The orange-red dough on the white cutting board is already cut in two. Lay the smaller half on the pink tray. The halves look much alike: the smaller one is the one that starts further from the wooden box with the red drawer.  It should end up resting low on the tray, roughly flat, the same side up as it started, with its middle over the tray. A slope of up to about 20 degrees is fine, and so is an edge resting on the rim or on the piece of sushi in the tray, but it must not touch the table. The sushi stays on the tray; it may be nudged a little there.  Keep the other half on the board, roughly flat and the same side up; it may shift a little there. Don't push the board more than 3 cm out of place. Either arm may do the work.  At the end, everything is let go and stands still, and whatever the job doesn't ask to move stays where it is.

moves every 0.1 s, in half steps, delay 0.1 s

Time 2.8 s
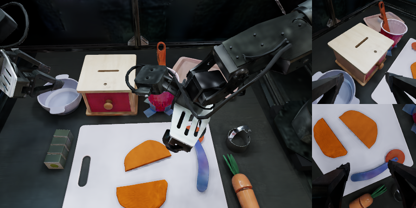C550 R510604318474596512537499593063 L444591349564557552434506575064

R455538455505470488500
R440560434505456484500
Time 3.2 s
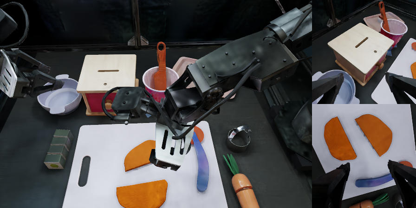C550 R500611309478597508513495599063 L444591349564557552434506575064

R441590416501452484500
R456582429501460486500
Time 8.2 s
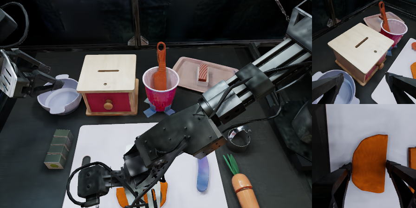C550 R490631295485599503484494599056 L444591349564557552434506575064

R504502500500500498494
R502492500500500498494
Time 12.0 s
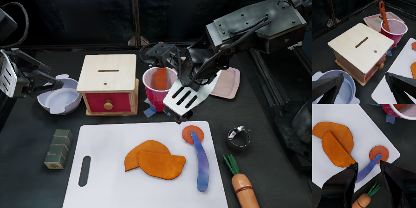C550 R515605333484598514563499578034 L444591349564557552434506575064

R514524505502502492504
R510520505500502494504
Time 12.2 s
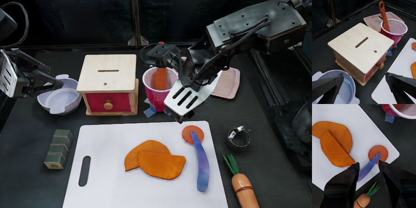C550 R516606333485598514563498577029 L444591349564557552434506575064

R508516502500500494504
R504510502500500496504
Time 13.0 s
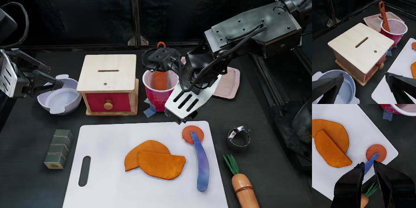C550 R517608333488598515564496577012 L444591349564557552434506575064

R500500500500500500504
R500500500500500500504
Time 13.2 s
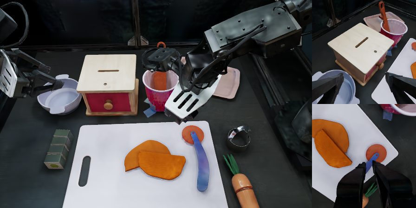C550 R517608333488598515564496577007 L444591349564557552434506575064

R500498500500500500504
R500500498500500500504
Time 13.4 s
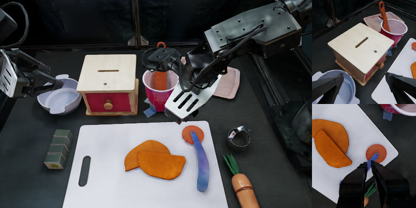C550 R517608333488598515564496577003 L444591349564557552434506575064

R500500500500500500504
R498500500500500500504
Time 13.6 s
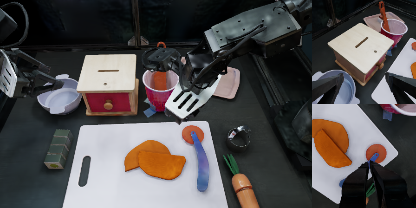C550 R517608333488598515564496577000 L444591349564557552434506575064

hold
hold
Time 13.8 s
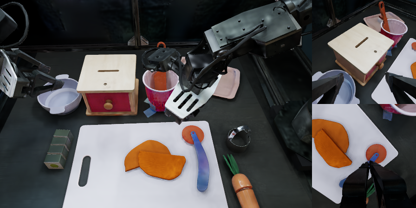C550 R517608333488598515564496577000 L444591349564557552434506575064

R492502492502494500540
R485506483504488498540
R477508475504482498540
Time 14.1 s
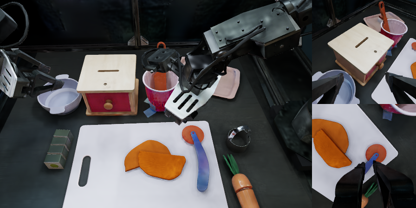C550 R517609333489598515562495578032 L444591349564557552434506575064

R476506471504480500531
R476506473504480500518
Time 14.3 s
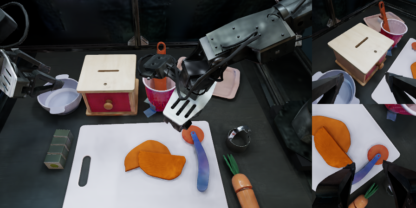C550 R516610331489598516558493581056 L444591349564557552434506575064

R475510475506480500507
R474512472506480500500
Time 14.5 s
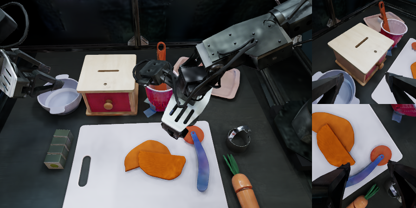C550 R514612329490598517553491584063 L444591349564557552434506575064

R474512470504480500500
R474512472504480500500
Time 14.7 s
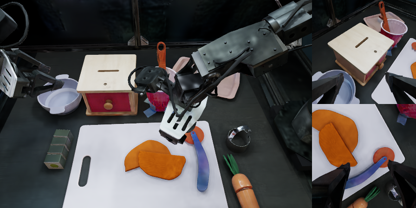C550 R513613327490598518548489587063 L444591349564557552434506575064

R475512475504482502500
R476514473504482502500
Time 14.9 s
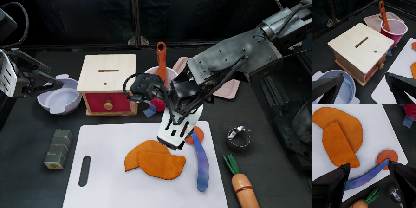C550 R511615325489598518544488589063 L444591349564557552434506575064

R476514473504480502500
R475514475504480500500
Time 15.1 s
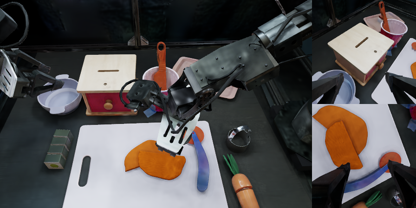C550 R510617324489598519539487591063 L444591349564557552434506575064

R477510475504482502500
R481506479504486502500
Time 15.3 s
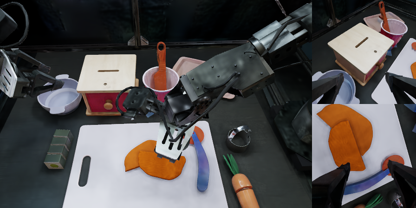C550 R509619322489597520534485593063 L444591349564557552434506575064

R483506483504488502500
R483508485502488502500
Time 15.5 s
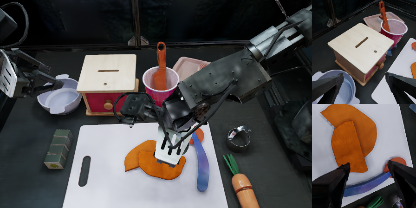C550 R508620321489597520532484594063 L444591349564557552434506575064

R483508483502488502500
R483506483502488502500
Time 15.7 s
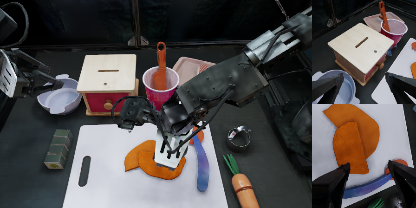C550 R507622321489597521529483594063 L444591349564557552434506575064

R485504483502488502500
R485504485502488502500
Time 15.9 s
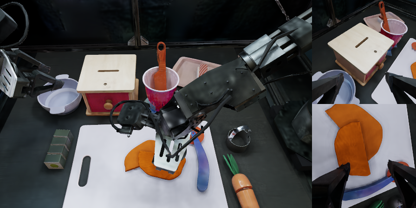C550 R507623320488597521526482595063 L444591349564557552434506575064

R485502485502490504500
R487502485502492504500
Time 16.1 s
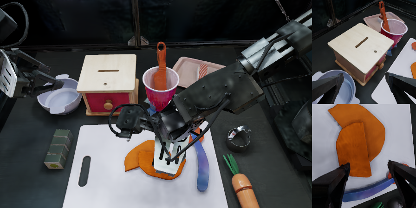C550 R506624319488597522523481596063 L444591349564557552434506575064

R487498487500492502500
R489500487500492502500
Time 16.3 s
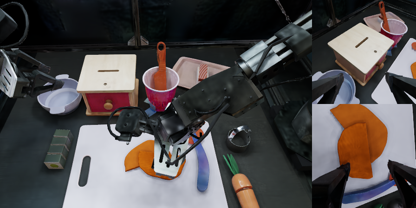C550 R506625319488597522522481596063 L444591349564557552434506575064

R489500489500494502500
R489502489500494504500
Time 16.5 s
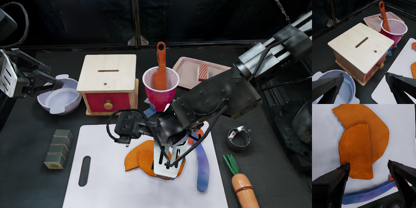C550 R506625319488597522520481596063 L444591349564557552434506575064

R489502487500492504500
R491502489500492502500
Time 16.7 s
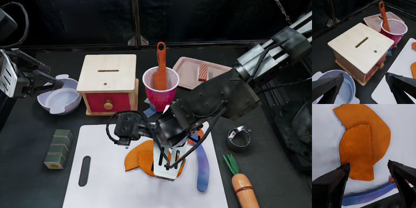C550 R505626318487597522519481596063 L444591349564557552434506575064

R493504488502492502500
R491504489502494502500
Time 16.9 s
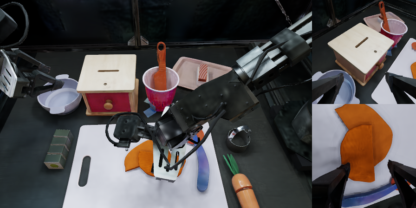C550 R505627318487597522517480597063 L444591349564557552434506575064

R491502489500494502500
R493502490500494502500
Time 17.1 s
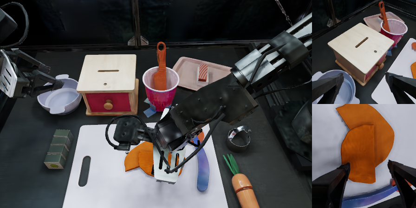C550 R505628318488597522516480597063 L444591349564557552434506575064

R490500491500494502500
R491498489
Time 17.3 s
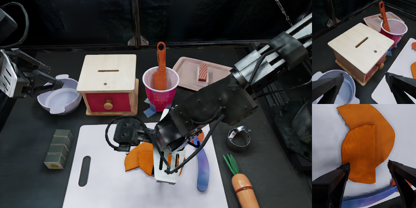C550 R505628318487597522515479597063 L444591349564557552434506575064

R493498490
R493498490
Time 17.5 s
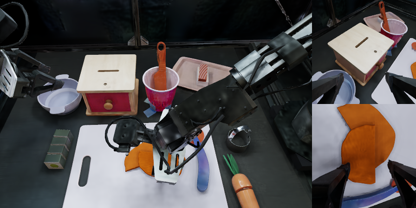C550 R505628318487597523514479597063 L444591349564557552434506575064

R493498490
R493498490
R492498492
R493498490
R492498492
R492498492
R493498490
R493498490
R492498492
R487490487498498506500
R479478481497494510500
R475472477497494512500
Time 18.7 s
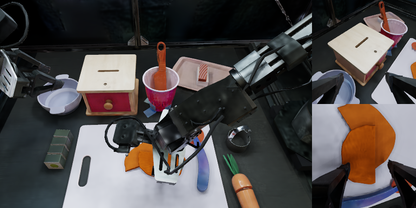C550 R504627316485596522513480597063 L444591349564557552434506575064

R481474483498496508500
R487478489498498506500
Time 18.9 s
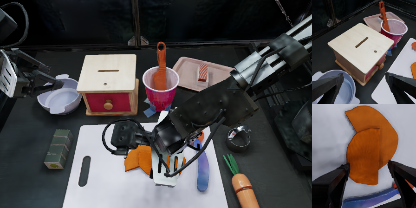C550 R503627315484596522512480597063 L444591349564557552434506575064

R490482495
R492482496
